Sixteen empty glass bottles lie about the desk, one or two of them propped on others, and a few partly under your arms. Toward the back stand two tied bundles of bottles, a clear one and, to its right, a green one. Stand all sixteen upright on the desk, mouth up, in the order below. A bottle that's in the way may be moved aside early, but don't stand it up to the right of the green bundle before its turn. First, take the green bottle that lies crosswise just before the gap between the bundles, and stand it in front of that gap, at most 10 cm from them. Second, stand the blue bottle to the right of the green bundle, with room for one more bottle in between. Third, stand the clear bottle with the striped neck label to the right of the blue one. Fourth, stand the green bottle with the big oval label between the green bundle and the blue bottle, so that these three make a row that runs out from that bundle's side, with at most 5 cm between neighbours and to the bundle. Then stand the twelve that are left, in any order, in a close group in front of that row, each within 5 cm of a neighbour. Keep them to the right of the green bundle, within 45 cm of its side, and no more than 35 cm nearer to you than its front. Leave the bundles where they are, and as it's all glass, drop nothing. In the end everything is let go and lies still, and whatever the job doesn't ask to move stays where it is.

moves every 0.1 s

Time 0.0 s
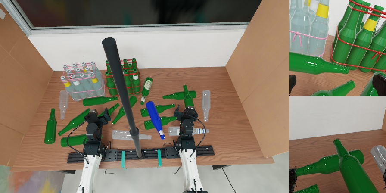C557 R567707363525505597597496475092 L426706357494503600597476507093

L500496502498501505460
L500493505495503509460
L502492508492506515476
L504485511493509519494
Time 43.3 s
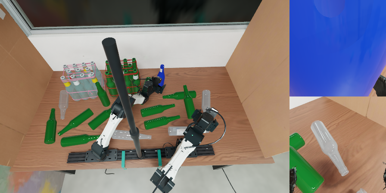C557 R594702343562542567574497433092 L530732434569514571571500430090

R494506499497502511500 L492441498508499493500
R495504499497503511500 L491439497508499494500
R496501499499505510500 L485433491509499494500
R496502497498506512500 L478428485510499494500
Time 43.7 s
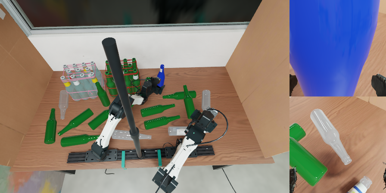C557 R592705342558553562573502431092 L527729430569515571572498430090

R496503496497507513500 L474426482510500494500
R498500498499506508500 L482432491511500494500
R498500498499506508500 L487436486510499495500
R496502496498507511500 L491442475508499496500
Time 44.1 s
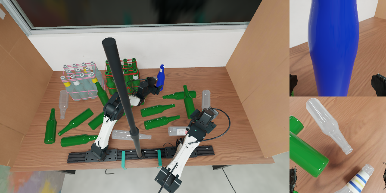C557 R590707341554562556568507427092 L520721424568514572573498431090

R496503496497508512500 L493441469507499496500
R495503498497508513500 L487437470507497495500
R495503497497509513500 L482438470506495496500
R495503497497509513500 L476444472505493497500
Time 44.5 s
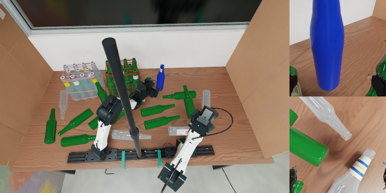C557 R587709339547574548561512421092 L515714413566516573574498433090

R495503498497509512500 L469449478505491497500
R494502498497509512500 L464454481504490497500
R494503498497509512500 L462458484504490497500
R494503498497510512500 L462459485504490497500
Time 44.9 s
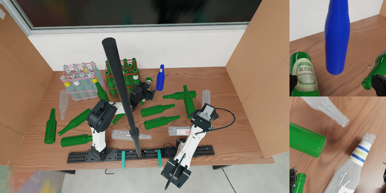C557 R584711337540583539552515416092 L505710404560520578580497440090

R493503499496509513500 L459461486504490497500
R492503499496509513500 L457462488504489497500
R491503500497509513500 L455463488504489497500
R490503501497509513500 L456465487503489498500
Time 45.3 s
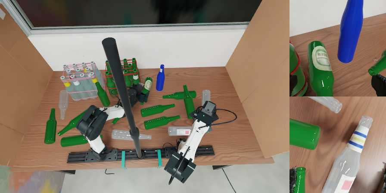C557 R582713336531591528541514410092 L493708398551524582585496448090

R489503501497509513500 L456466487504490498500
R489503501497509513500 L456466487504489497500
R489503501497509513500 L456469486504489497500
R489503502497509513500 L457470485504489498500
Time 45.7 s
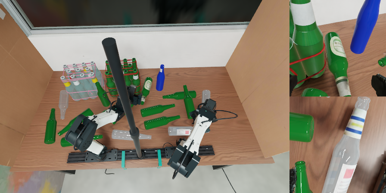C557 R578715335520596519530512405092 L480706391542529586590495457090

R489503501497509513500 L457471485505490498500
R488503501497509513500 L457472486505490498500
R489503501497510513500 L457474486505490498500
R489502501497510513500 L457475485505489498500
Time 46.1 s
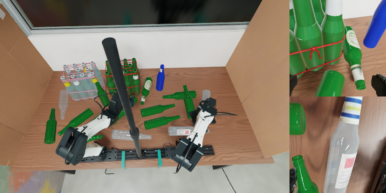C557 R575717335508599510520508402092 L467704384533531589594495467090

R489502500496510513500 L457476484505489498500
R489503500496511513500 L458476484505489499500
R490503501496511513500 L458477484505489499500
R489503501496511513500 L458478484506489499500
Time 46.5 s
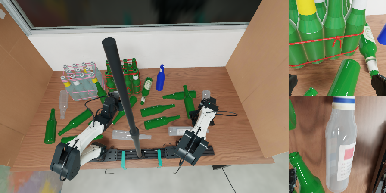C557 R572718334496600502510503401092 L454703377523534591597495478090

R488502501496511513500 L459479483506489499500
R491500501498508509500 L459480482505489500500
R495498502500505505500 L459481482505489500500
R498497502501503503500 L460481482506489500500
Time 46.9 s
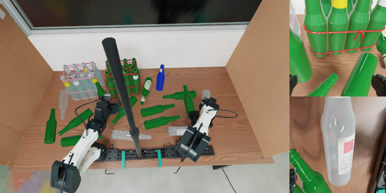C557 R569719335489599499503500400092 L442702371512536593599495489090

R498497501 L462482481506489501500
R498497501 L462484480505490502500
R498497501 L463484480505490502500
R499498501 L464486479505490503500
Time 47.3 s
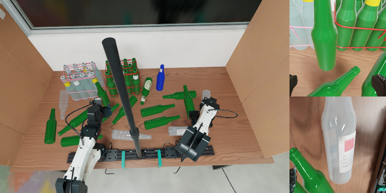C557 R569719335487599500502500400092 L427702362495537593600495507090

L467488478504491503500
L469488479503491504500
L480488486504495503500
L485486489505497504500
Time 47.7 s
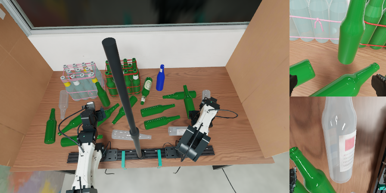C557 R569718335486599500501500400092 L418702356483539591598497520090

L487486489505497504500
L487487488504497504500
L488487490504497504500
L491486492505498504500
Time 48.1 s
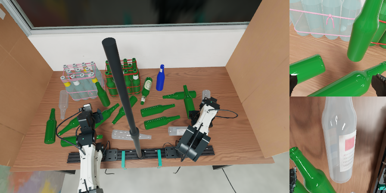C557 R569718335486599500501500400092 L413703352476540588596498527090

L493485494505499504500
L494485494505500504500
L494485494505500504500
L495484495505500504500
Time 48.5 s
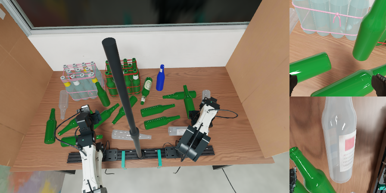C557 R569718335486599500501500400092 L410704350473541587595498531090

L496484495505500504500
L498484497505501504500
L499482498506502504500
L500482499506502504500
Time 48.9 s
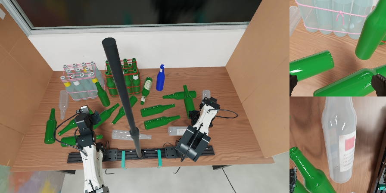C557 R569718335486599500501500400092 L409704349472542586595498532090

L501482500506502504500
L501482500506502505500
L501482500506502505500
L501484500505502504500
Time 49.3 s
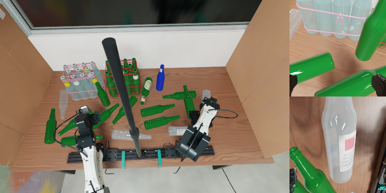C557 R569718335486599500501500400092 L409703349472540587595500531090

L501487501504502503500
L501488501504501502500
L500490501503500501500
L500493501
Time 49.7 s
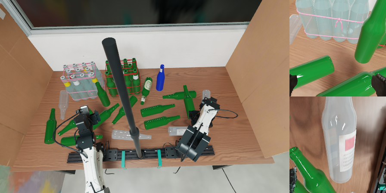C557 R569718335486599500501500400092 L410701349472537588595501530090

L500496501
hold
hold
hold
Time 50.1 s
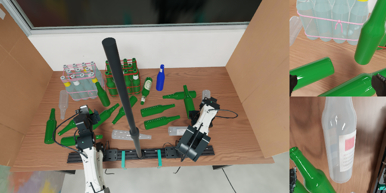C557 R569718335486599500501500400092 L410700349472537589595501530090

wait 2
R496514497498499501500
R491528495497498501500
R488532492496497502500
R485537489495498503500
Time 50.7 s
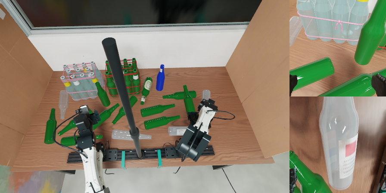C557 R568724335486599500502500400092 L410700349472536589595501530090

R487540491496498502500
R486543490496499503500
R486540489495499503500
R488532489496499502500
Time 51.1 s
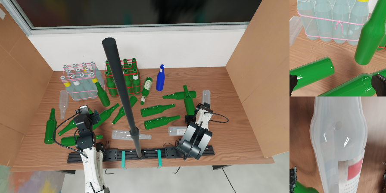C557 R566735335486599499503500400092 L409700349472536589595500530090

R488527490496499502500
R489524490497499502500
R490522490496499502500
R490519490497499502500
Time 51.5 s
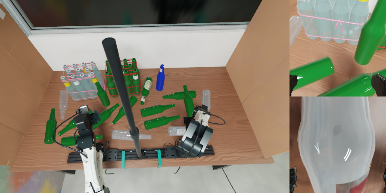C557 R565741335486599499503499400092 L409700349472537589595500530090

R491516491497499502500
R493513493498500501500
R495512495
R496511496499500500500
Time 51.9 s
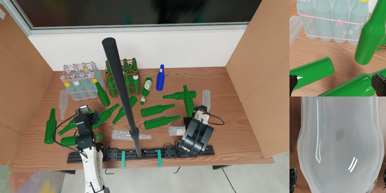C557 R566743335487599500502500400092 L409700349472537589595500530090

R496511496499500501500
R495510494
R493509492
R492508491
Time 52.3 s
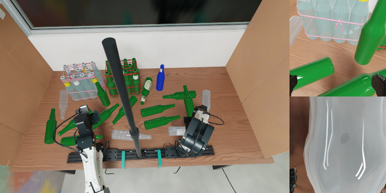C557 R567744337487599501501501400092 L409700349472537589595500530090

R492508491
R493508491
R493508491
R494506493
R497503497
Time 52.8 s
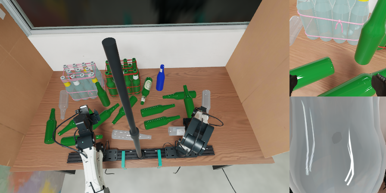C557 R565745334486599499501499400092 L409700349472537589595500530090

R498501499
hold
hold
hold
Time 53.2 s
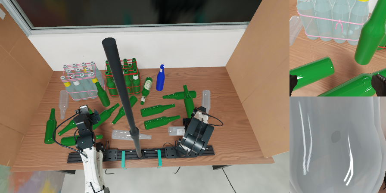C557 R565745334486599499502499400092 L409700349472537589595500530090

hold
R500501500500500500460
R500501500500500499460
R500501500500500500460
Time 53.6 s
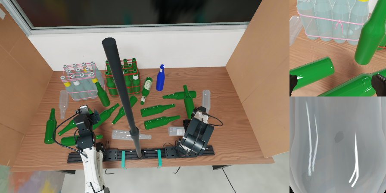C557 R565746335486599500502500400062 L409700349472537589595500530090

R500500498500500500460
R500500498500500500460
R499501498500500500460
R500493498
R500484498
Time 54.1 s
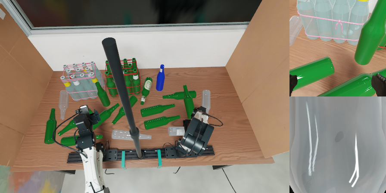C557 R564745334485599498502498400062 L409700349472537589595500530090

R503476500
R508469507503500498490
R513462518507499495490
R516457524509497494490
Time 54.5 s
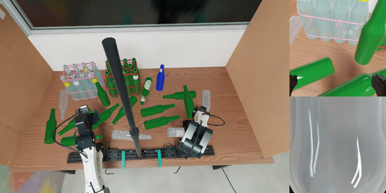C557 R563738331483598494502494400062 L409700349472537589595500530090

R516456529512494492490
R515457533514492491490
R512468528513493492490
R509477520509495494490
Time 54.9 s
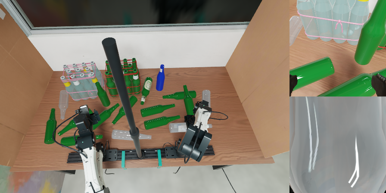C557 R565731336488599500506501400062 L409700349472537589595500530090

R507484513506497496490
R507484513506498497490
R507484513506498497490
R507484513506498497490
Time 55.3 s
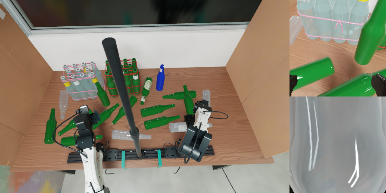C557 R565729337489599501507502400062 L409700349472537589595500530090

R507487512506498497490
R504492507504499498490
R502496503
R501498501
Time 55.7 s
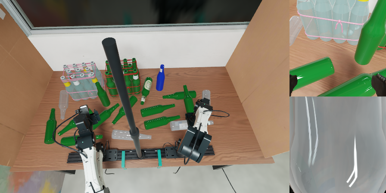C557 R567727339491599505509506401062 L409700349472537589595500530090

hold
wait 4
R501494511504496497490
R502487521508492494490
R502481530512488492490
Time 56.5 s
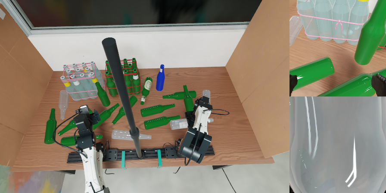C557 R567725343493599509514510402062 L409700349472537589595500530090

R503479536514487490490
R503480539514486489490
R502482539514485489490
R501483539514485488490
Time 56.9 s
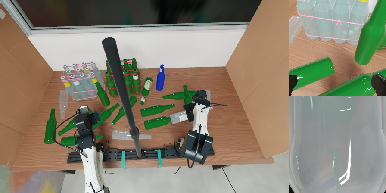C557 R567719355501596527531525408062 L409700349472537589595500530090

R500485539513485488490
R499485541513486487490
R499486542513486487490
R498488542513487487490
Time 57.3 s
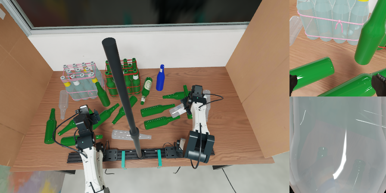C557 R566714368507590544549535420062 L409700349472537589595500530090

R498488541512487486490
R497488541512487486490
R498487542513487485490
R497487543513487485490
